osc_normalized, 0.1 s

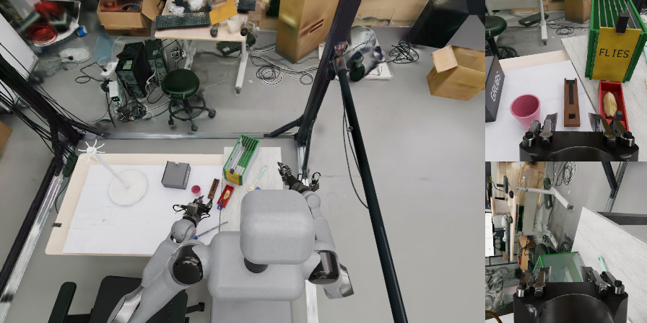R 507 -137 158, 82 36 -45, -41 -18 -89, 45. L 363 233 71, 74 -21 -64, -27 -96 0, 47. Camera -105 30 1365, 47 1 -88, 1 -100 -1

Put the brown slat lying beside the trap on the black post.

[0.000, 0.000, 0.000, 0.000, 0.000, 0.000, -0.02, 0.014, -0.007, -0.035, 0.002, 0.001, -0.004, -0.09]
